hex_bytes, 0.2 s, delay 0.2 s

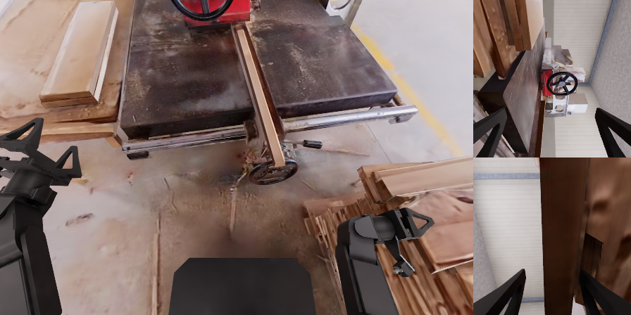R 457 542 120, 99 5 11, -5 100 1, 59. L -388 371 263, 4 -1 100, 0 -100 -1, 99. Base. Camera 481, 0 87 50, 100 0 0

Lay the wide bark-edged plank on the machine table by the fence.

80D80880680780680AAD8800800800800800800002800800800
